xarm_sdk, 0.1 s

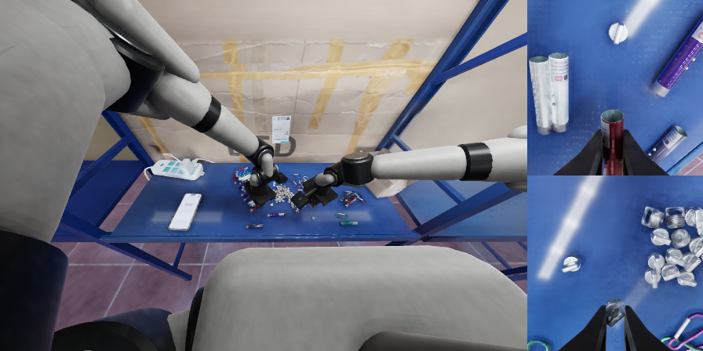R 366 -131 53, 0 0 -100, 86 51 0, 11. L 365 70 56, -2 0 -100, -82 -57 1, 11. Base. Camera 67 59 532, 68 -1 -73, -1 -100 0
right.set_servo_cartesian([366.3, -130.9, 53.1, -179.9, 0.2, 120.5])
right.set_gripper_position(102)
left.set_servo_cartesian([365.0, 70.3, 55.5, 179.2, 0.7, -55.2])
left.set_gripper_position(107)
base.move(0.0, 0.0, 0.0)

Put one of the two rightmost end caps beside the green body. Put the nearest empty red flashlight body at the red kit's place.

right.set_servo_cartesian([366.3, -130.8, 53.1, -179.9, 0.2, 120.6])
right.set_gripper_position(32)
left.set_servo_cartesian([362.5, 82.6, 58.4, 179.5, 0.1, -57.8])
left.set_gripper_position(27)
base.move(0.0, 0.0, 0.1)
